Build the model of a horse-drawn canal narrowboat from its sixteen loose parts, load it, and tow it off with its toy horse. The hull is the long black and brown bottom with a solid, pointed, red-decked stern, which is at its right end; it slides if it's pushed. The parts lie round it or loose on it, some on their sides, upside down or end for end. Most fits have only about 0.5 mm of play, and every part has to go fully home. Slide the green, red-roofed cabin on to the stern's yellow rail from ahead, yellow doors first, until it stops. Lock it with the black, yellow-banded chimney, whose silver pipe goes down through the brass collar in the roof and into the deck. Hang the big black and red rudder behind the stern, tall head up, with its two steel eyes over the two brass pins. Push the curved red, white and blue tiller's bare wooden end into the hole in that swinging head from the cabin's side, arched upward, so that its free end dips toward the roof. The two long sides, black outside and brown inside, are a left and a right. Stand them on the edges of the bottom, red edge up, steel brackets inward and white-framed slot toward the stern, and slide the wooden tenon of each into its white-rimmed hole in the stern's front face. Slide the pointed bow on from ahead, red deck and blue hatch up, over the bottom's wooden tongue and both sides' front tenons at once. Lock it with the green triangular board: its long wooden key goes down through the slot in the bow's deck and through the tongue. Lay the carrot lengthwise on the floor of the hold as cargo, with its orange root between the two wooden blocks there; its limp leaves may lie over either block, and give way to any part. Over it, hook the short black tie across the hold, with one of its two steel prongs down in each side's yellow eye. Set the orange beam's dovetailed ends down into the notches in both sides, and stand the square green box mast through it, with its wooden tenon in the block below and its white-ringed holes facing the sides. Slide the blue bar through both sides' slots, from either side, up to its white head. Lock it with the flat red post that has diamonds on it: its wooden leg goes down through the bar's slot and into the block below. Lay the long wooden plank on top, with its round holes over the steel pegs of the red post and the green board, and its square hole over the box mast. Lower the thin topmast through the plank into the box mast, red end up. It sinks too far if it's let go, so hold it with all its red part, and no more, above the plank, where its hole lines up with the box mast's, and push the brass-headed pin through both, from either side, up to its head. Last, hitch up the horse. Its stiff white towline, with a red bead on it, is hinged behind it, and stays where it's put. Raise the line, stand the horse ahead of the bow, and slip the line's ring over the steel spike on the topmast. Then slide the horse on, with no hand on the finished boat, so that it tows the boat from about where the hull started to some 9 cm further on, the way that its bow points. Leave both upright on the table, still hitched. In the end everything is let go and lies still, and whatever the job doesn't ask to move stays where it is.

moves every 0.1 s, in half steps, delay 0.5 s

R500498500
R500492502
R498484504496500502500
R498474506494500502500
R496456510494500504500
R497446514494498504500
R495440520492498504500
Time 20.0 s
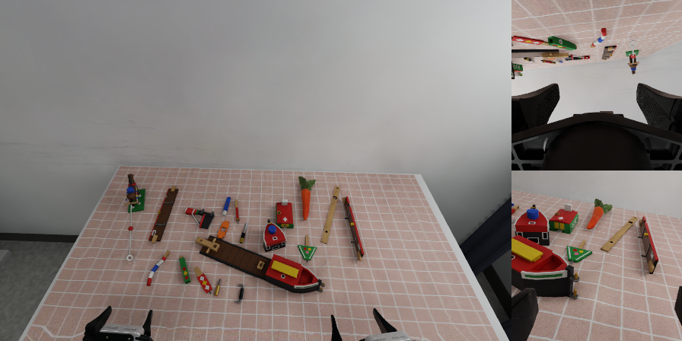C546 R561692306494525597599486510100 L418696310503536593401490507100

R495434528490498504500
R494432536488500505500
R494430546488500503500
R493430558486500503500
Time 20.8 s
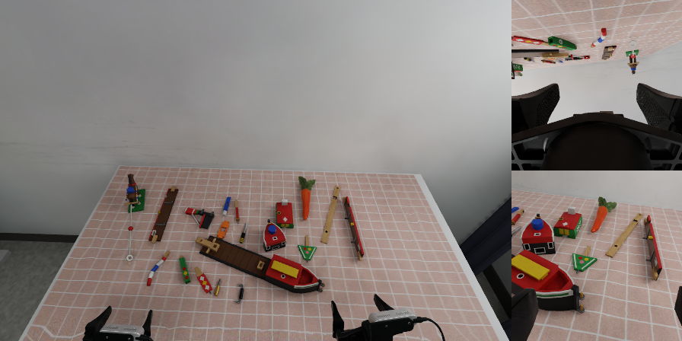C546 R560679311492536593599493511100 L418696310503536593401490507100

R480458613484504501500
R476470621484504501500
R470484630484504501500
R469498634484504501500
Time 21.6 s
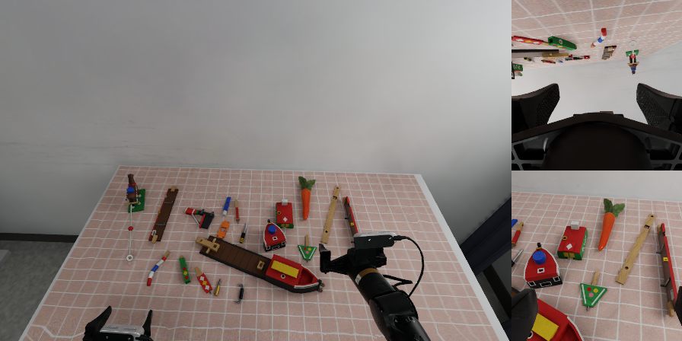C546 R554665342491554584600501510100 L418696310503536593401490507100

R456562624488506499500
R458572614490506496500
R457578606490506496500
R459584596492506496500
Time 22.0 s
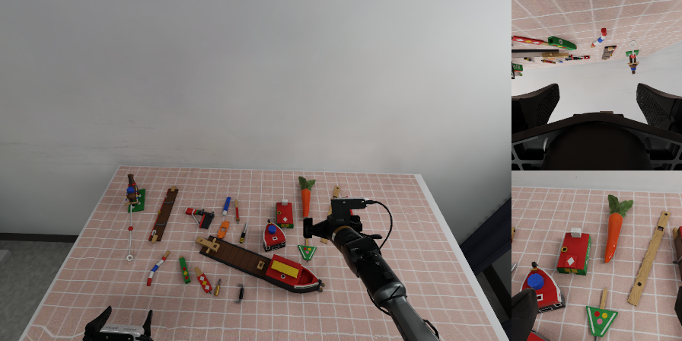C546 R548670364493563577600503507100 L418696310503536593401490507100

R462586586492506496500
R464584574494506496500
R467580564494506496500
R471574556496504496500
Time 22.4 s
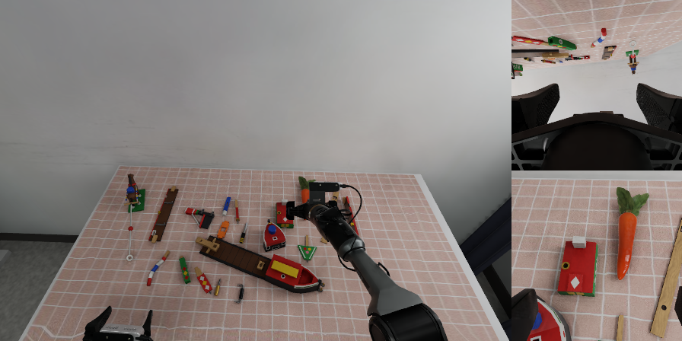C546 R540683385496570571600503503100 L418696310503536593401490507100

R476566547498504496500
R480556537498504496500
R483544531
R487528523
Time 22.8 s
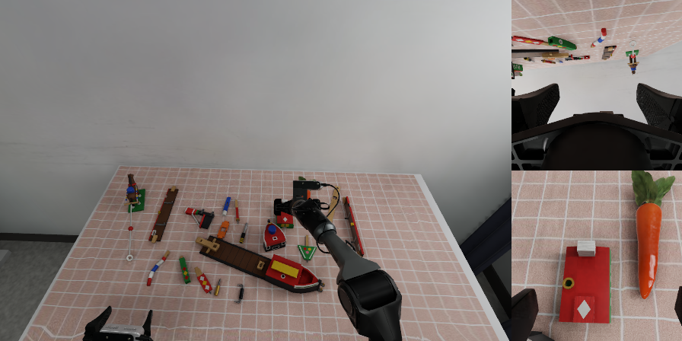C546 R534700398499575566600502499100 L418696310503536593401490507100

R493512516
R497498512
R498490510
R496486510
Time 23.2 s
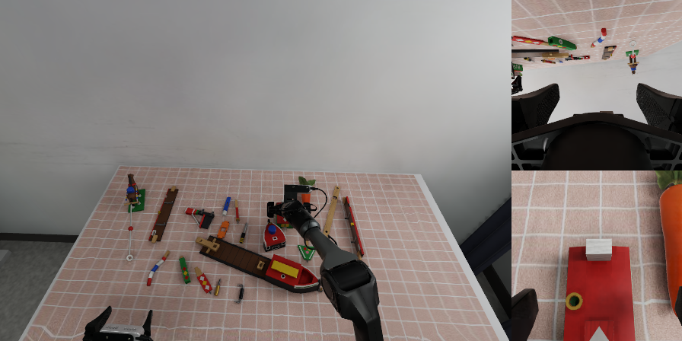C546 R530714404502577563600500496100 L418696310503536593401490507100

R496486510
R498486508
R498488508
R498490506
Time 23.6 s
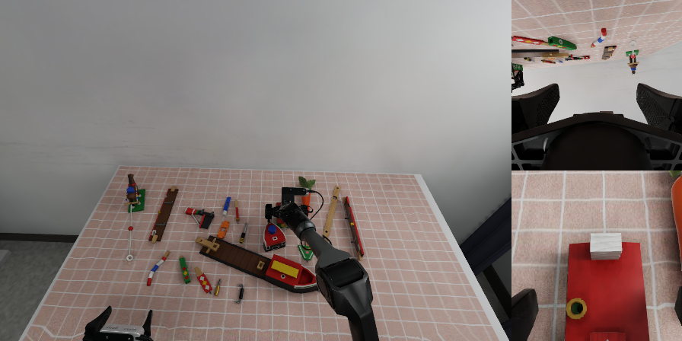C546 R529719405503578562600500495100 L418696310503536593401490507100

R498492504
R498496502
hold
hold
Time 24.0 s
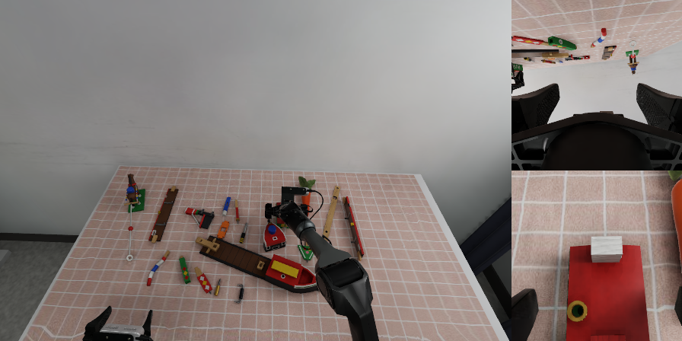C546 R529718406503578563600500496100 L418696310503536593401490507100

hold
hold
R505520512498502500489
R509540526498502502489
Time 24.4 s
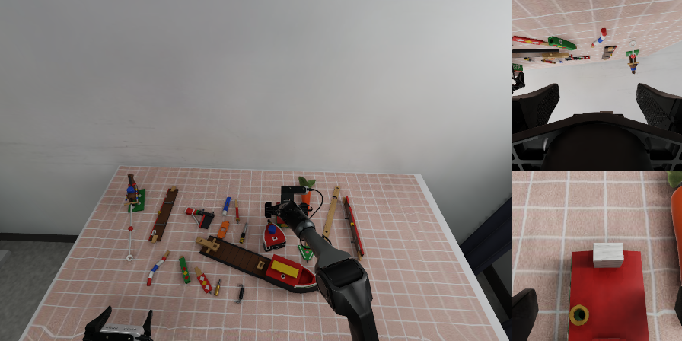C546 R528717407503577564600499496100 L418696310503536593401490507100

R509546526498502500494
R509546520
R509530516
R509516514
R506506510
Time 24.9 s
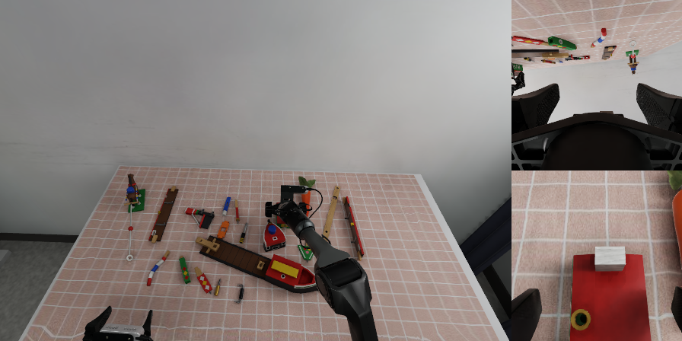C546 R528718408503576564600499496092 L418696310503536593401490507100

R506500508
R506498506
R506498504
R506498504
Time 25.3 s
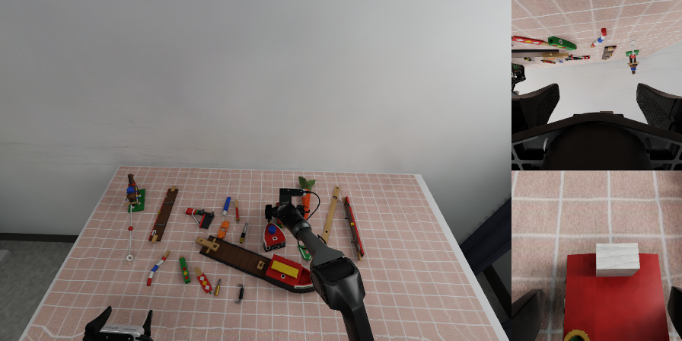C546 R528725410504578563600499496089 L418696310503536593401490507100

R506498504
R506500504
R504500502
R500500500500500500460
R498500500500500500460
R498500500500500500460
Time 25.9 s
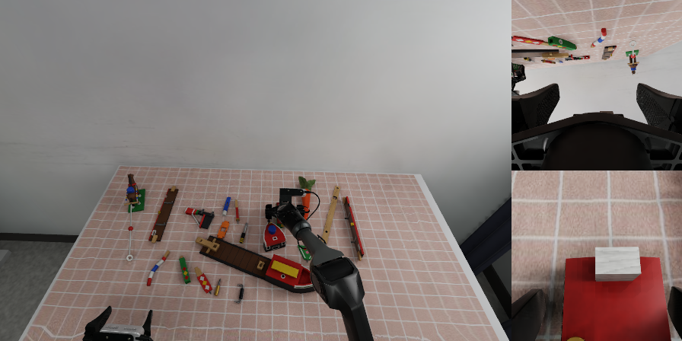C546 R528726411504577563600499496089 L418696310503536593401490507100

R498500500500500500460
R498500498500500500460
R498500500500500500460
R498486498
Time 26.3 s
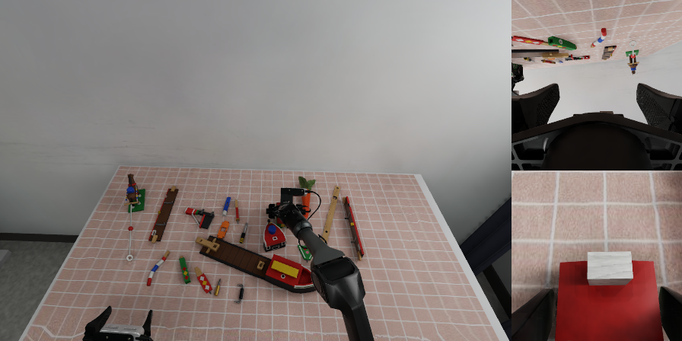C546 R529726412504577564600499496070 L418696310503536593401490507100

R498470498
R500450496
R500432498
R498436500
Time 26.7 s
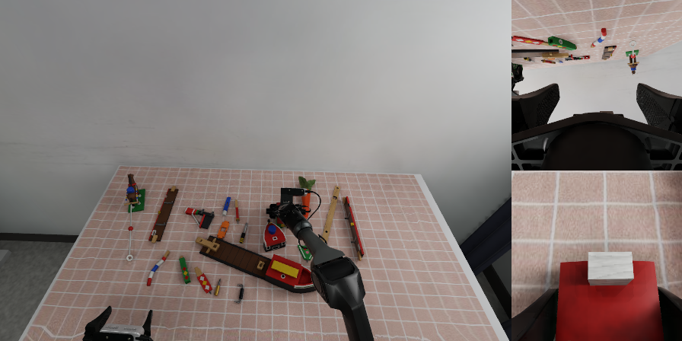C546 R529726412504577564600499496066 L418696310503536593401490507100

R498450504
R498466502
R498476500
R498478500
R498478502
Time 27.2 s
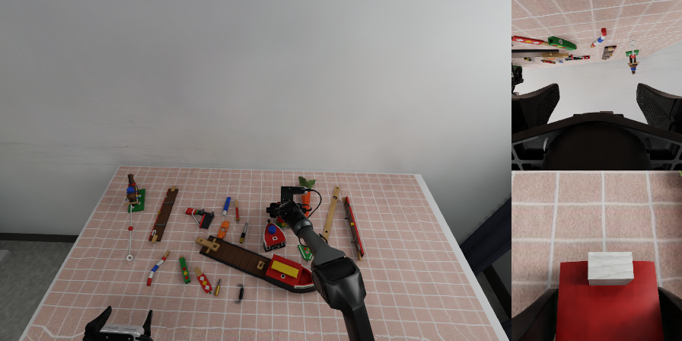C546 R529722411504578562600499495066 L418696310503536593401490507100

R498480502
R498486502
R500492500
R500496500
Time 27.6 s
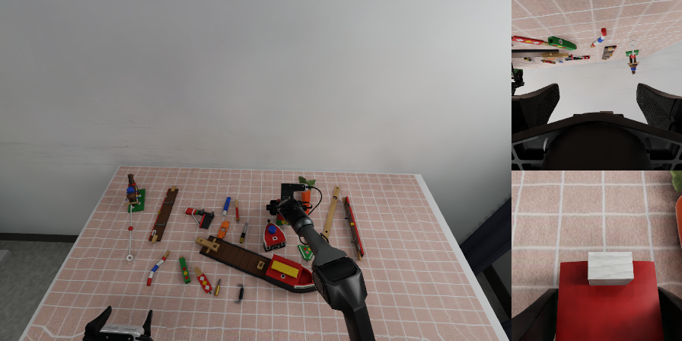C546 R529720411504578562600499495066 L418696310503536593401490507100

hold
hold
hold
R500464500
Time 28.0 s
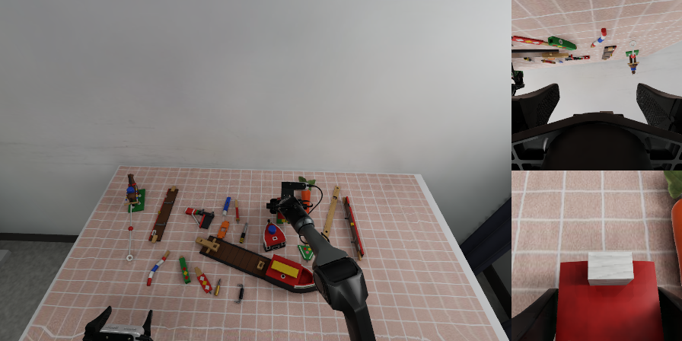C546 R529717411504577563600499495066 L418696310503536593401490507100

R500424498
R486400497502494502490
R474392497506486504490
R451396490510472502490
R433404481510460500490
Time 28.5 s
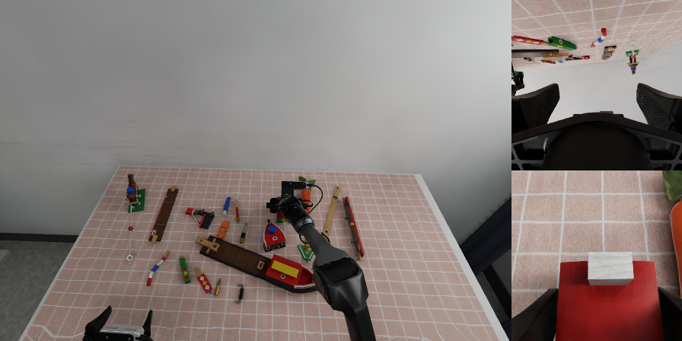C546 R529717411504577563600499495066 L418696310503536593401490507100

R410406460512444497490
R397404445512432497490
R392422421512422493490
R393442403510418492490
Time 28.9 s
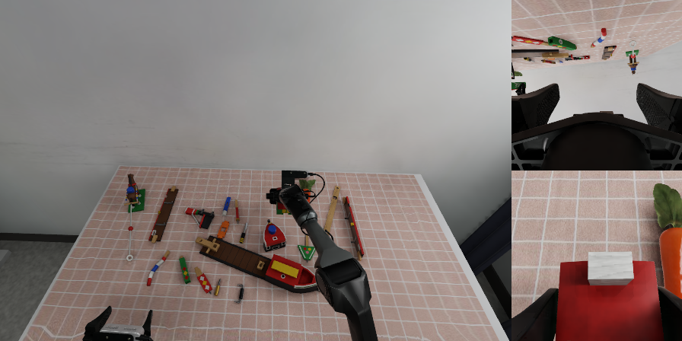C546 R527701412500576565600500500066 L418696310503536593401490507100

R404482385504420492490
R414510372500422492490
R429540367496428494490
R441556367496434496490
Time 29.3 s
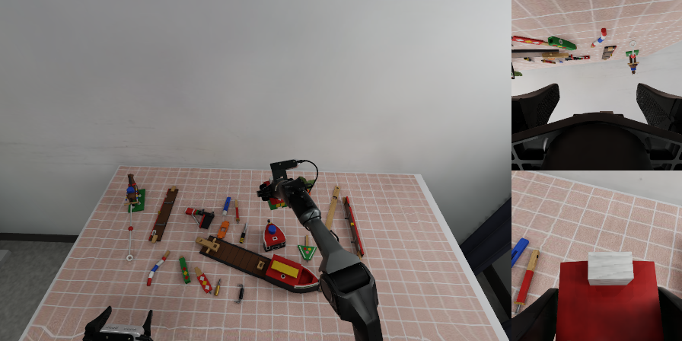C546 R514685405480573566595498531066 L418696310503536593401490507100

R456564380494446498490
R467564394494456500490
R478572423492470500490
R487580447494480500490
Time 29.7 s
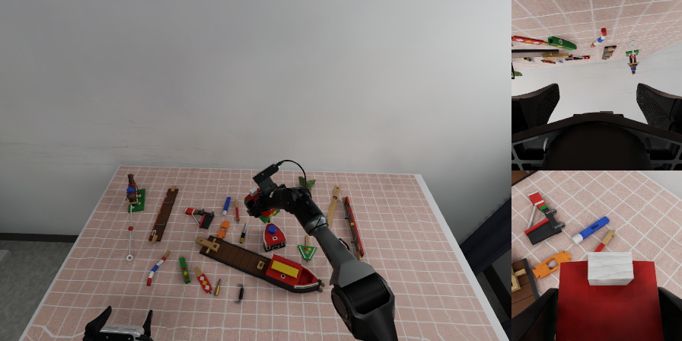C546 R499681385456574551571495570066 L418696310503536593401490507100

R497590474496492500490
R502598492
R510592498
R520586493
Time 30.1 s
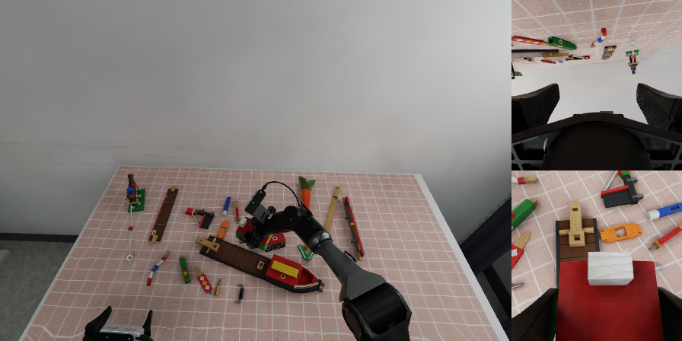C546 R493691364444577531546498589066 L418696310503536593401490507100

R516558493
R512532499
R506516504
R504514502
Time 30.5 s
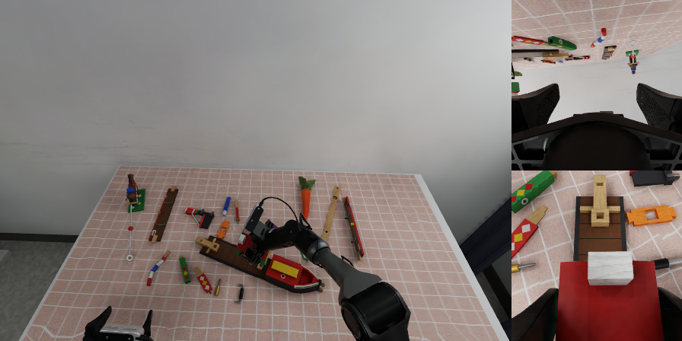C546 R492704359442577526539498592066 L418696310503536593401490507100

R504514500494502500490
R504514500494502500490
R504512500
R502508498
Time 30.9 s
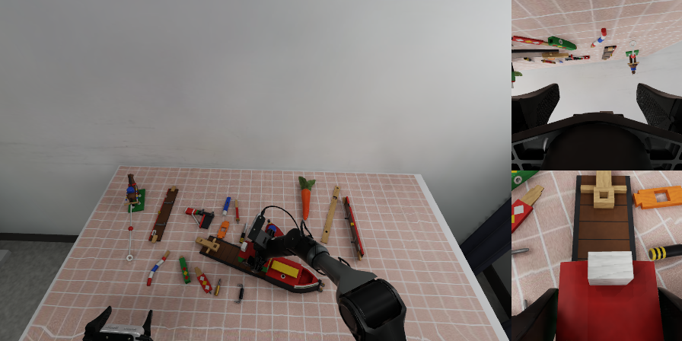C546 R494711358441577526539498592066 L418696310503536593401490507100

R500504498
hold
hold
R502500496
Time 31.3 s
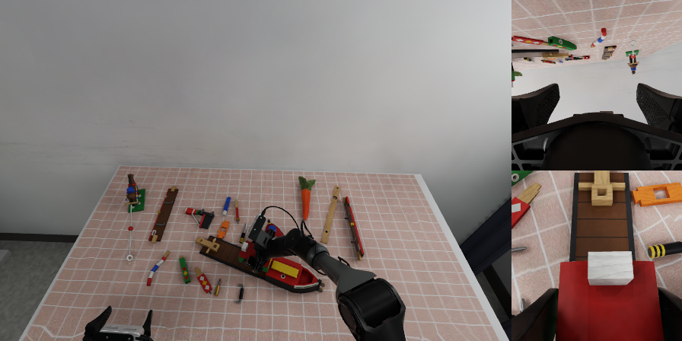C546 R494712358442577526539499592066 L418696310503536593401490507100

R506500494
R508500494
R510500492
R509502490
R511502487
R513502487
R515502487
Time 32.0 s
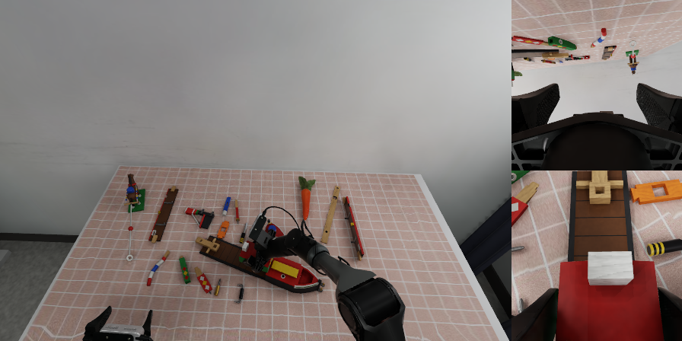C546 R495713358442577526540499592066 L418696310503536593401490507100

R513502489
R510502492
R506502494
R506502494
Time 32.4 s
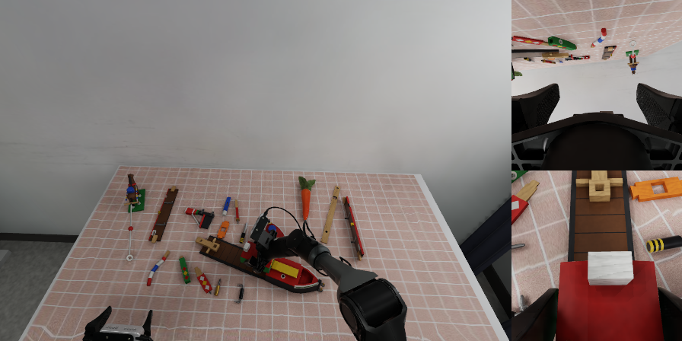C546 R496712358442577526540500592066 L418696310503536593401490507100

R506502494
R506502496
R502500496
hold
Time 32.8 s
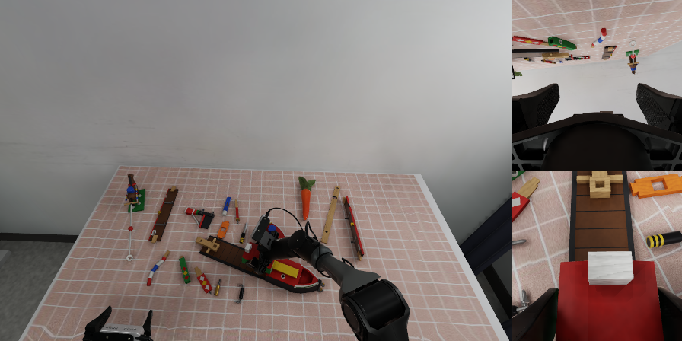C546 R497712357441577526541500591066 L418696310503536593401490507100

hold
hold
R506500496
R512502493
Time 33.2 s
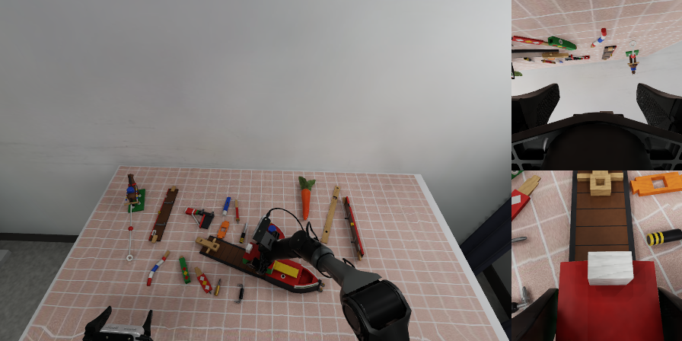C546 R498712357442577526540500592066 L418696310503536593401490507100

R518502491
R522502491
R525502489
R525502489
R525500487
R527502487
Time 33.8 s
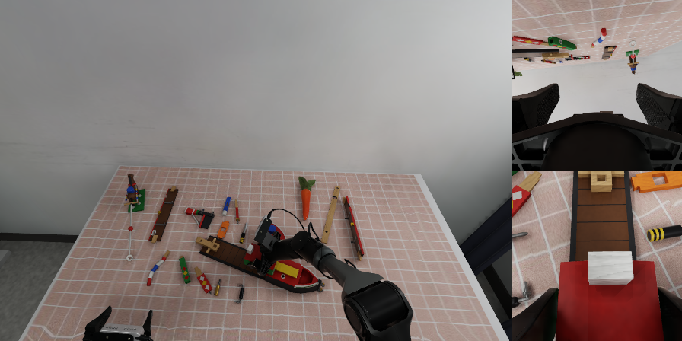C546 R499713356442577526540499592066 L418696310503536593401490507100

R527502487
R527502487
R525502487
R525502487
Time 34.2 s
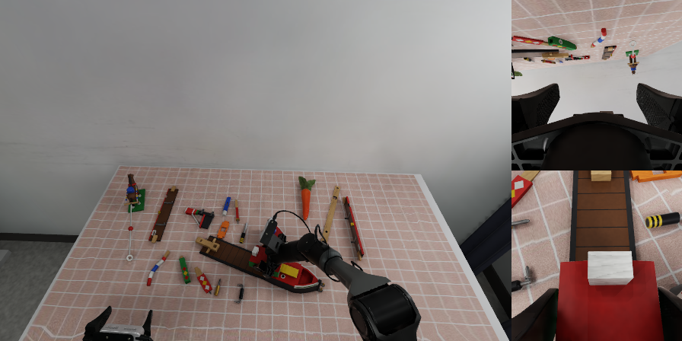C546 R503713354442577526540500592066 L418696310503536593401490507100

R525502487
R523502489
R518502491
R514502493
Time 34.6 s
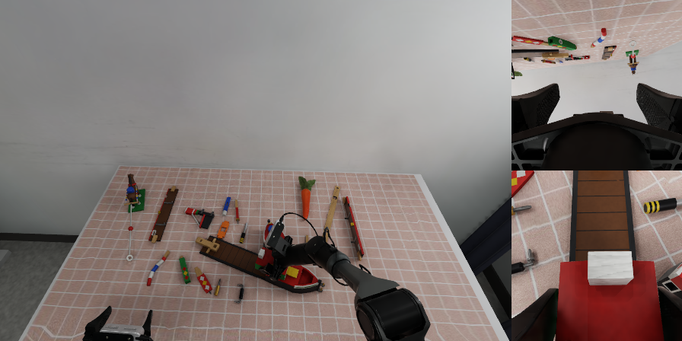C546 R508713352442577526540500592066 L418696310503536593401490507100

R514502493
R516502493
R510502496
R510502494
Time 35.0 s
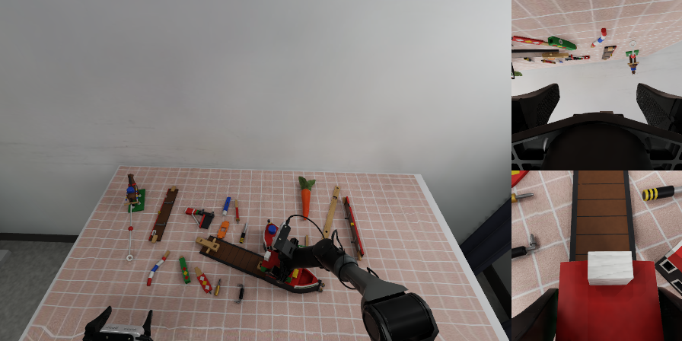C546 R512713350442577526540500592066 L418696310503536593401490507100

R512502493
R510502496
R504502498
hold
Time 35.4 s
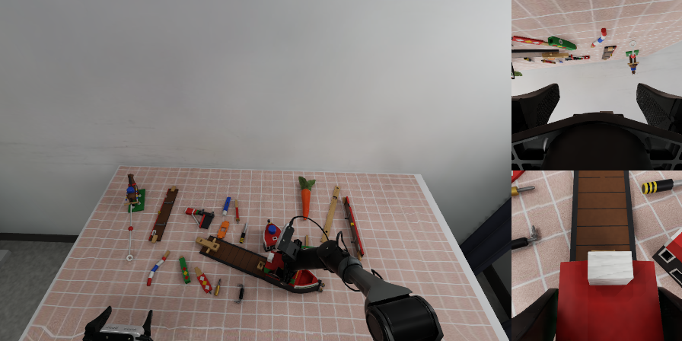C546 R515713349442577526540500592066 L418696310503536593401490507100

hold
R500502500498500500516
R498502500498500502516
R508480496498500502513
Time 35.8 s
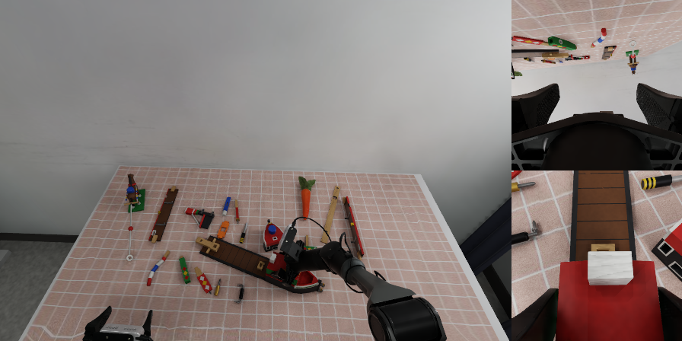C546 R516712348441577526540500592066 L418696310503536593401490507100

R518460491
R522444491502500498500
R522436495506498496500
R505434514516488491495
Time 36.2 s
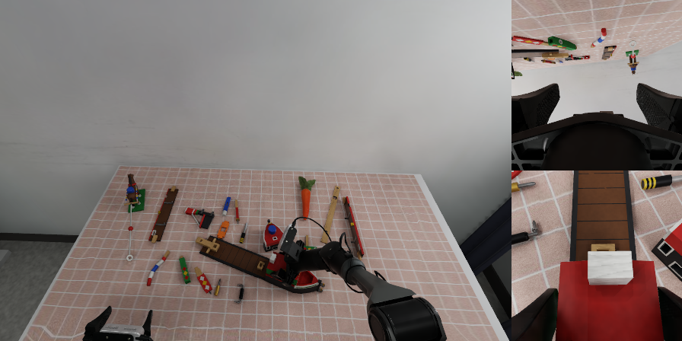C546 R516712348441577526540500592074 L418696310503536593401490507100

R487434529523478487495
R474438543533468478491
R466442548537464472494
R457448554540458464491
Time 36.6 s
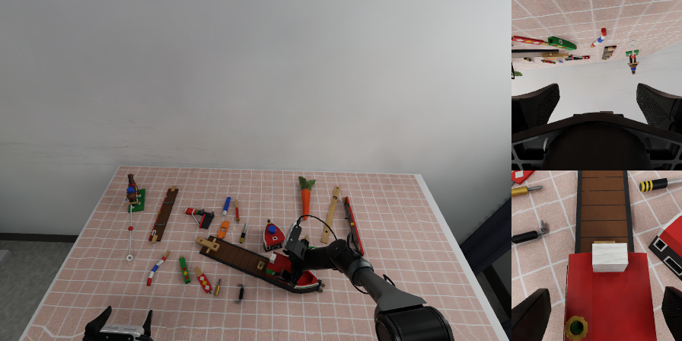C546 R519707346441577525540500592081 L418696310503536593401490507100

R455456558542454460494
R451464562542452454491
R449470565542452450494
R445482563543452446491
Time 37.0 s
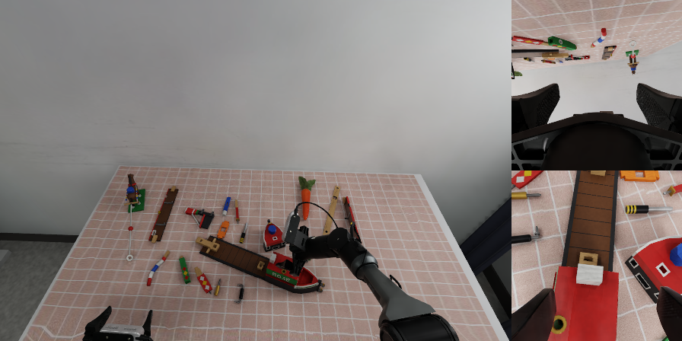C546 R519696351444577529528484595072 L418696310503536593401490507100

R445492561541454444494
R445506555539454440491
R444516551537456438494
R446532543535458436492
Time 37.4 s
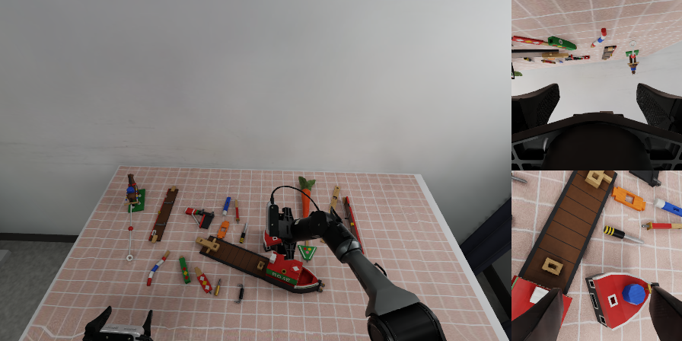C546 R512688361453582533496460592061 L418696310503536593401490507100

R448540537533458434494
R449552529529458433495
R449558521527460431500
R451564512525460433500
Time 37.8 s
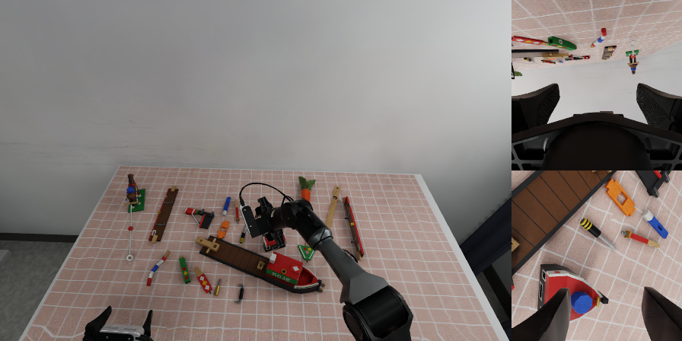C546 R503688370470586541458450575050 L418696310503536593401490507100

R452566508523462435500
R456564504519464443500
R458560502517468447500
R468556508512476463500
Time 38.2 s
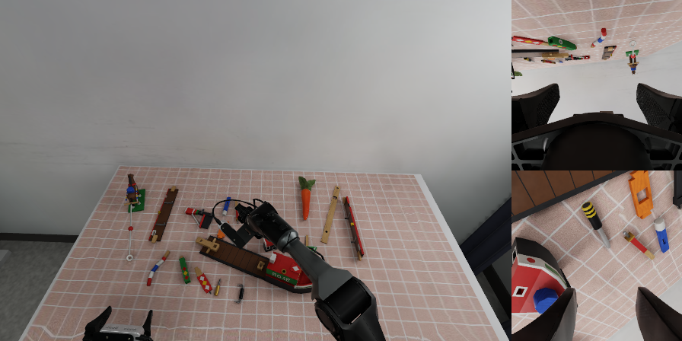C546 R496696375491587549425462554042 L418696310503536593401490507100

R475552515509484478500
R481530513507490490500
R485510511506494496500
R482496507506494500500
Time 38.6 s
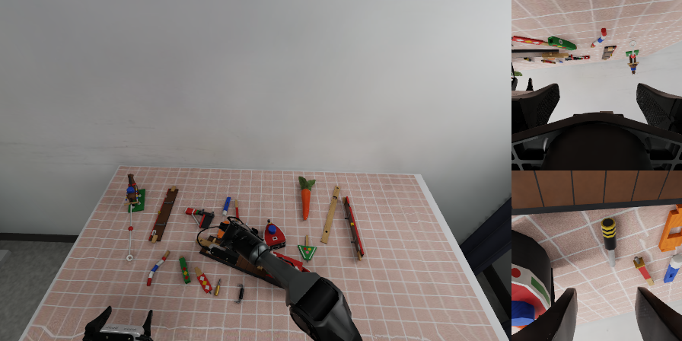C546 R490709375510581557406489533041 L418696310503536593401490507100

R482492507506494502500
R484494505504496502500
R482494505504496502500
R484496505504496502500
